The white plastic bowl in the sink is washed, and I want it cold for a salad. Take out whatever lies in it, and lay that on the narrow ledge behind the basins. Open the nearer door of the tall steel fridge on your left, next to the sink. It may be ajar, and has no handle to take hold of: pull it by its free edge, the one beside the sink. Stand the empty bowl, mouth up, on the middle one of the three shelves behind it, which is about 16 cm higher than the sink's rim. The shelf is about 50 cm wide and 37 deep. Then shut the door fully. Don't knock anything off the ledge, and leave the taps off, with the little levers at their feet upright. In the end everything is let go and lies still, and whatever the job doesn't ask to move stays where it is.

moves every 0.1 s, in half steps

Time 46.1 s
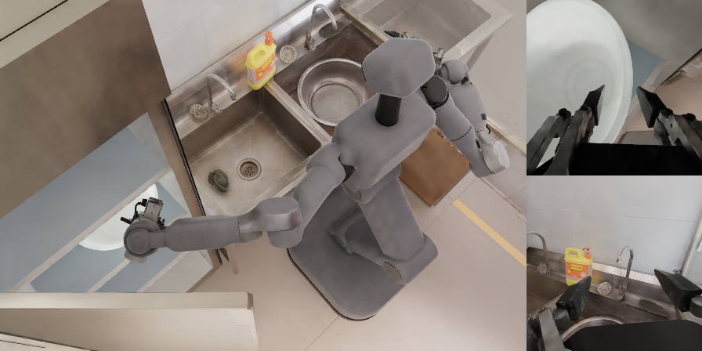C566 R613846548414501551549477584087e700863424 L411843369482584551592533479044e515776338

L503466481
L498484493
hold
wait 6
L524504484497492500500
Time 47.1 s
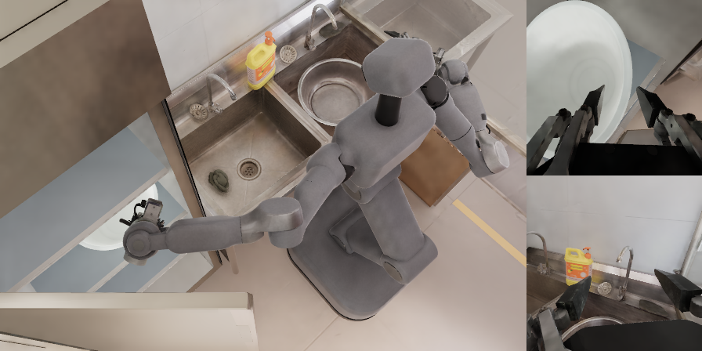C566 R613846548414501551549477584087e700863424 L412840367480584551592534480044e517775338

L547508466494484500500
L547510466493486499500
L553518471494488498500
L560518466496486499500
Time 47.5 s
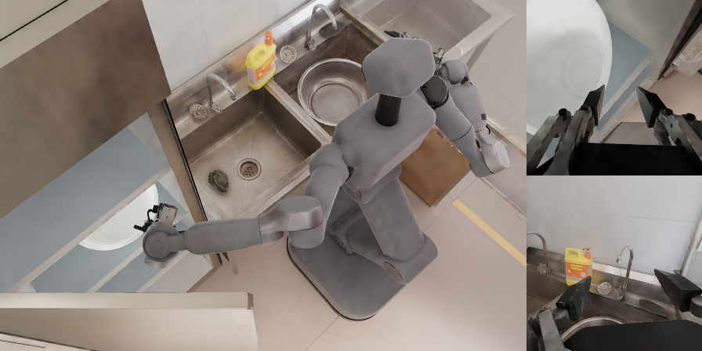C566 R613846548414501551549477584087e700863424 L421841360474585545593534488044e529768336

L565514460496484499500
L567518467497484495500e566464508
L568518469497484495500e565466513
L568518466497484495500
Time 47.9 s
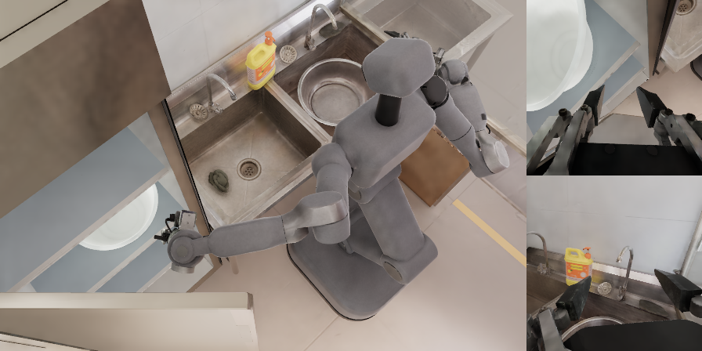C566 R613846548414501551549477584087e700863424 L433842353471587540594533498044e544762337

L570516467500484494489
L570514467500484494489
L565514469501484496492
L565514469501484496489
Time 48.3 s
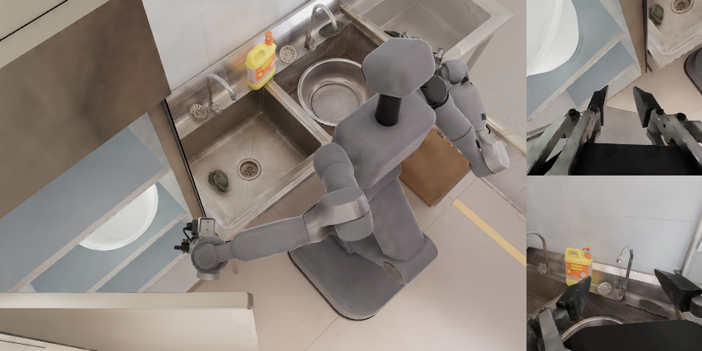C566 R613846548414501551549477584087e700863424 L446844346469588537595530508033e556759338

L568514466501484496491
L565510466501486496494
L562512463503486497491
L563512462503486497492
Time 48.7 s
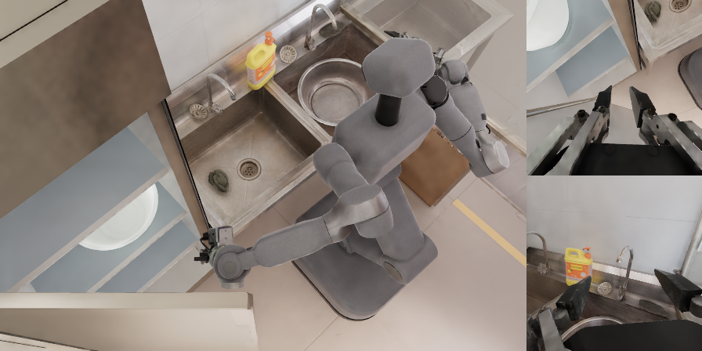C566 R613846548414501551549477584087e700863424 L459846339467588535594529518023e568759340

L562512461503486497494
L560512459503486497490
L561512455503486497492
L560510456504486498494
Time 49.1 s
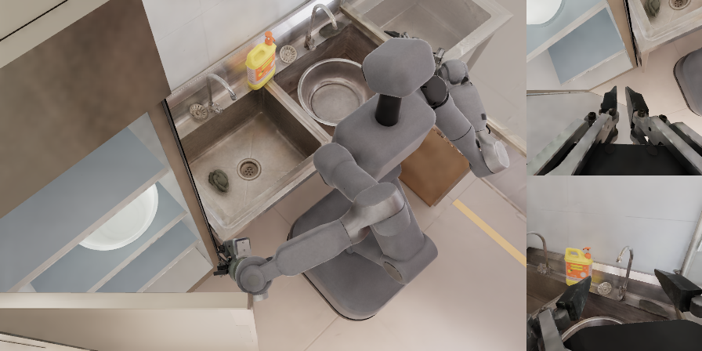C566 R613846548414501551549477584087e700863424 L471847331465588533592527528013e578760341

L559510455504486498494
L557510451503486500495
L554510451504486501500
L554510449504486501494
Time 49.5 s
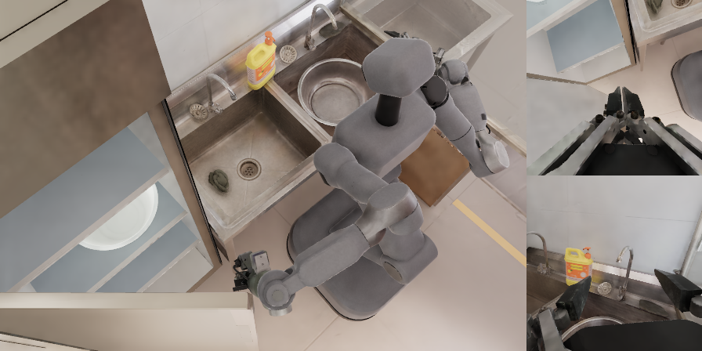C566 R613846548414501551549477584087e700863424 L482849322462587532589526537003e587763342

L552510444504486501495
L549508445503486503500
L546508442503486503500
L546508439505486504500e517506504
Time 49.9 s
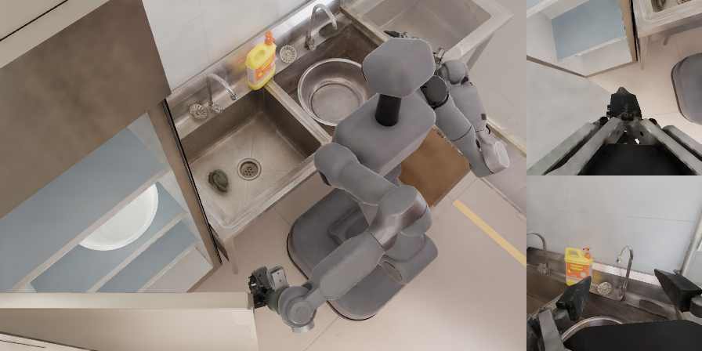C566 R613846548414501551549477584087e700863424 L491850311457585531585527545000e593766343

L544508438505486504500e513504503
L545508434502484504500
L541508435503486505500
L540508434505486507500
